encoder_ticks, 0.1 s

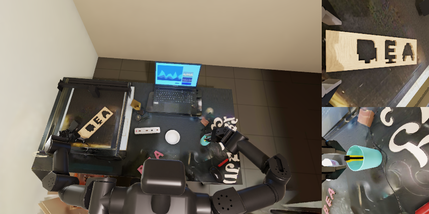R joints -71 -71 100 -102 143 -22 -40, 405 -303 131, 8 44 -89, -97 23 2, 24. L joints -2 53 -2 -56 5 11 -57, 376 593 53, 40 -27 -88, -58 -81 -2, 106. Camera 55 17 1363, 41 1 -91, 8 -100 2
1241,1238,3190,892,3679,1796,1591,24,2025,2655,2025,1412,2107,2168,1398,106

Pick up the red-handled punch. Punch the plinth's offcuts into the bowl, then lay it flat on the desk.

1233,1197,3164,890,3583,1826,1557,24,2087,2673,2057,1313,2130,2217,1399,106
